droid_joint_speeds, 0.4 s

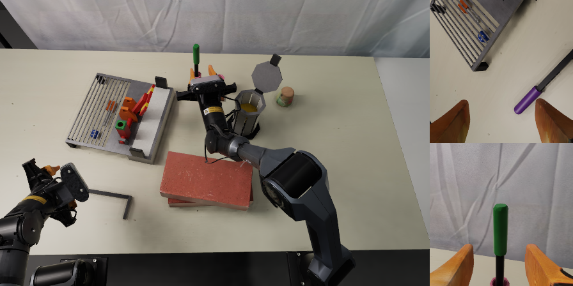R joints 38 126 -74 36 -50 -21, 517 -12 189, 98 19 -3, 19 -98 -1, 48. L joints 8 45 -25 -5 36 75, 212 321 164, 63 7 -77, -68 -42 -60, 60. Camera 0 1 847, 41 -6 -91, -3 -100 5

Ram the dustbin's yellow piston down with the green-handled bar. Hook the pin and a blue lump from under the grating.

[0.01, 0.03, -0.03, 0.02, -0.02, -0.03, 0.54, 0.09, 0.48, -0.12, 0.09, 0.02, 0.60, 0.51]
